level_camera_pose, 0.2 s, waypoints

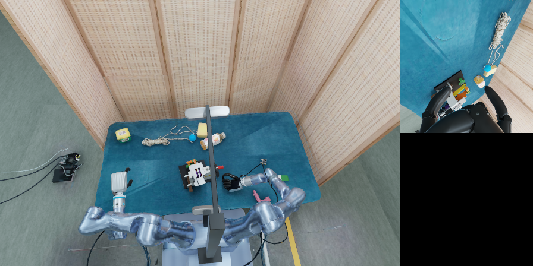R 124 1344 550, -61 -10 79, -29 95 -10, 3, tips -26 101 101, -48 105 127, -52 87 95, -55 85 65, -70 83 53. L -403 1200 491, 46 69 56, -12 -57 81, 50, tips 24 95 124, 45 131 140, 38 76 82, 48 74 63, 62 70 51. Camera 1406, -1 84 54, 100 1 0
R531836388439490579471595490003t500500500i500500500m500500500r500500500l500500500 L399800373546569556488443581050t500500500i500500500m500500500r500500500l500500500

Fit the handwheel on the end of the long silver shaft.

R531836389431484571479598501002 L399800373546569556488443581053t500501499i500499500
